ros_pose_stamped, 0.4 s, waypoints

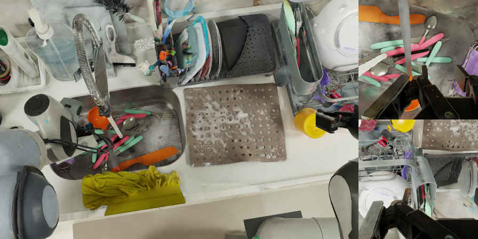R 287 -401 413, 55 0 -84, 2 100 2, 88. L 414 301 19, -6 -9 -99, -30 95 -6, 44. Camera 68 14 1203, 31 -5 -95, -15 -99 0
right_pose: {position: {x: 0.2865, y: -0.4014, z: 0.4131}, orientation: {x: 0.012, y: 0.958, z: 0.005, w: 0.287}}
right_gripper: {position: 0.0879}
left_pose: {position: {x: 0.4137, y: 0.3012, z: 0.0188}, orientation: {x: 0.150, y: -0.987, z: 0.038, w: 0.037}}
left_gripper: {position: 0.0441}

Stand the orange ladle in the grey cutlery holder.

right_pose: {position: {x: 0.2807, y: -0.4007, z: 0.4128}, orientation: {x: 0.010, y: 0.956, z: 0.002, w: 0.294}}
left_pose: {position: {x: 0.4373, y: 0.2473, z: -0.0636}, orientation: {x: 0.159, y: -0.975, z: 0.125, w: 0.090}}
left_gripper: {position: 0.0444}
